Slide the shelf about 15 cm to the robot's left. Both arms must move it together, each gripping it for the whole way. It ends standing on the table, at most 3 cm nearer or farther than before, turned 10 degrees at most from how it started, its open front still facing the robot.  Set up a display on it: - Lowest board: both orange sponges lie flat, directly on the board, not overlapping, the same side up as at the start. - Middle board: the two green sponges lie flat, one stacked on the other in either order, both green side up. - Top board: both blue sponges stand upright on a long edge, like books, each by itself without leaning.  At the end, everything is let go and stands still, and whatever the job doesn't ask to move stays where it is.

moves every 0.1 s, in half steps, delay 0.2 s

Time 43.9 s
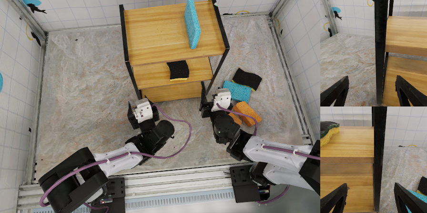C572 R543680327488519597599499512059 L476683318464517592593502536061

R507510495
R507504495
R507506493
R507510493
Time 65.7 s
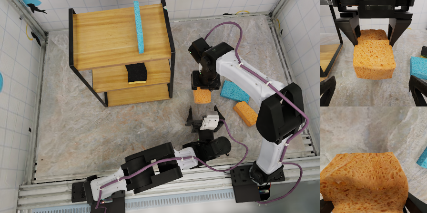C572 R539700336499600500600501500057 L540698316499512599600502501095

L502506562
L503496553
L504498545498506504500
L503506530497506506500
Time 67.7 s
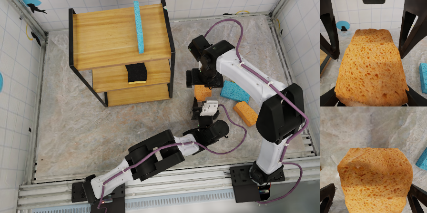C572 R538696338498600503600502501091 L540701329498515599600504501054

R527448468490498495486 L482498474
R538462462489494493486 L465496450502496498490
R540462464491492493492 L454496439
R545460466494488495500 L445478428503494492490
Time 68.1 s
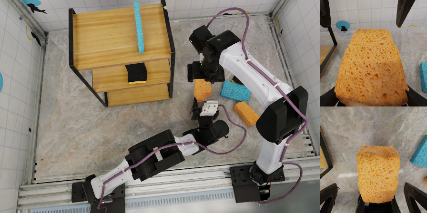C572 R537687339497600503600503501081 L539703329498516599600506501054

R551456469496484498500 L445450426508492483490
R559456468498482500500 L437438426510490477490
R557466469496486498500 L451444447510490479490
R560480466494484497500 L445456448510488481490
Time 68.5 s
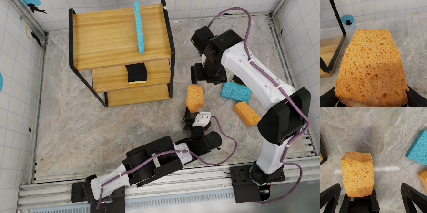C572 R540685336499600501600501505077 L532707318498518598599512500054

R562488464494480497500 L435460447510488481490
R570492459494478497500 L420462436508488483490
R555486471498482500500 L439460450510490483490
R555488475502480502500 L434460457508490483490
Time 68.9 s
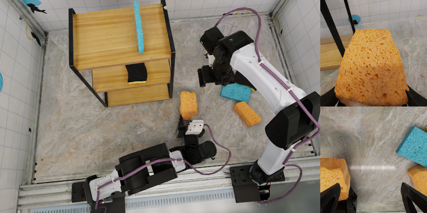C572 R547684332500600498599500512077 L524706311497517598599510502054

R557494475504478502500 L419470462507488487490
R567502470502476502500 L400472458507488489490
R550496483506480505500 L425472467507490491490
R550500485506476505500 L422474478505488490490
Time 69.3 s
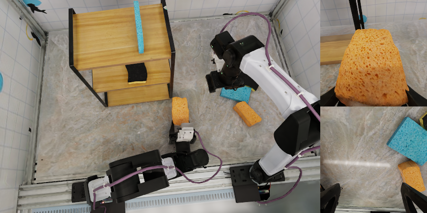C572 R555686328502600496598499519077 L515704304496517599600506503054

R554506483506474505500 L415476490503488490490
R565512476506472503500 L396480492501488494490
R569516475506472503500 L396482514496486496490
R569516477508468503500 L406484537495486493490
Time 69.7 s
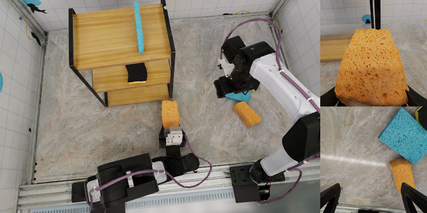C572 R562688325502600495596500528077 L505702301494517598600504505054

R564516480508470503500 L423486547493490491490
R560518482508470503500 L442488555491496491490
R558518484508470503500 L460488564489500491490
R554516481508472503500 L471484570491502491490
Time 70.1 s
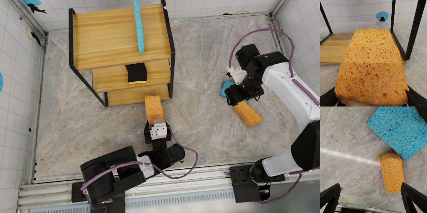C572 R572693320501600494592501538077 L490702308485521597599504514054

R543510488508476501500 L483482551493504491490
R535506489508480501500 L500478544497508492490
R529504493508482501500 L510472543499508490490
R531504491508486501500 L508472545501506490490
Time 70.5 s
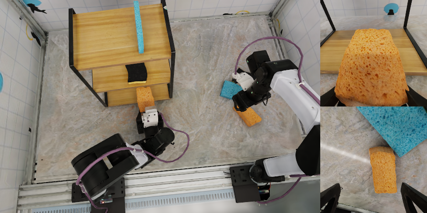C572 R579696317501600494588502547077 L483704318482529594598506517054

R527502491506488501500 L504472539501504490490
R525500490506488501500 L503478528501504492490
R521498492506490501500 L504480522501504494490
R521498490506492501500 L502482520
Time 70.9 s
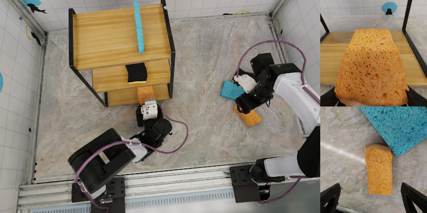C572 R582698316501600495585502552077 L484703324484531594599504515054

R519496492506492499500 L500484518
R519498490506492499500 L498486518
R519498490504494498500 L498488518500502498490
R519496492504496498500 L499488512
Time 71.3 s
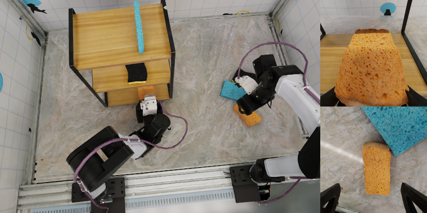C572 R583699316500600496584502555077 L484702328486532594599503514054

R517494494 L499492506
R515494493 L500494500
R515494493 L500494500
R515494491 L498492500
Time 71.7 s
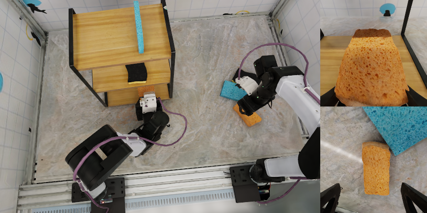C572 R584699315500600496583502556077 L484702330487533594599502513054

R515494491 L498492500
R513494491 L498494500
R513494491 L498492500
R513494493 L498492500
R513494493 L498492500
R513494493 L498492500
R513494491 L498492500
R513492491 L498492500
R513494493 L498492500
R511496495 L498492500
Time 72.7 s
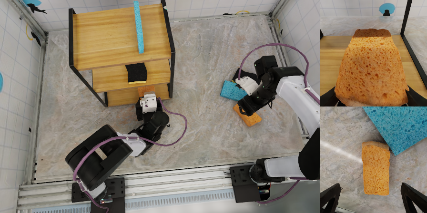C572 R584699315500600497583502556077 L484702330487533594599502513054

R511496495 L498494500
R511496495 L498494500
R511496495 L498494500
R511496495 L498494500
R511496495 L498494500
R509496495 L498494500
R504498496 L498494500
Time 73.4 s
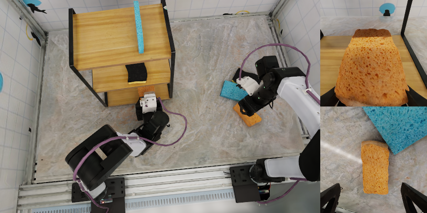C572 R585699315500600497583501556077 L484702330487533594599502513054

L498494500
L500494498
L500496498
hold
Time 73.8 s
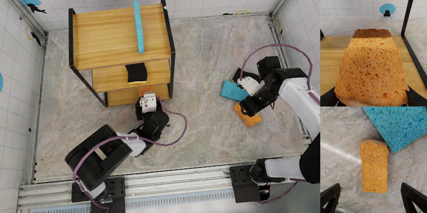C572 R585699315500600498583501556077 L483701330487532594599502513054

hold
hold
R504520498500498500500 L500508504
R508542499500496500500 L499516510
R510558501500494500500 L498526520
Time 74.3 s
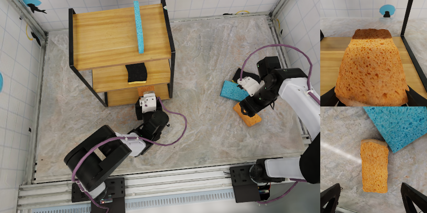C572 R585699314500600498582501557077 L484701330487532594599501513054

R509562509502492500500 L501536528500502500490
R504560517504494500500 L505544535
R500564516 L510538537502506496490
R498556516 L513528533505506494490
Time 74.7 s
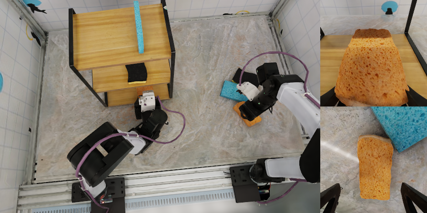C572 R587706312500600497581501558077 L482705332485534593599504514054

R499550514 L515524530507506493490
R499542514 L516520524507506493490
R499538510 L512518517507504495490
R499532508 L511512513507502495490
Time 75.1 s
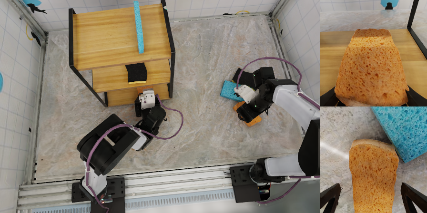C572 R587713313500600498581501559077 L482710335487535593599504513054

R499528506 L511510511507502495490
R499526506 L509508511505502494490
R500526502 L507510509505502494490
R500524500496500500460 L507510509504502496534
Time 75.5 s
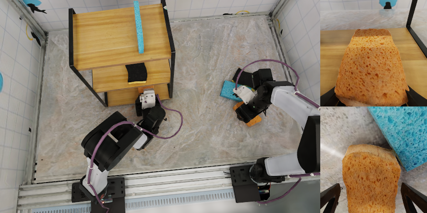C572 R587716314500600500581500559077 L482711336488534593599504512054

R498520500496500500460 L507510509504502496534
R498518500496500500475 L507512507502500496522
R498518500494500499491 L505512507
R498502498494500499492 L506508497
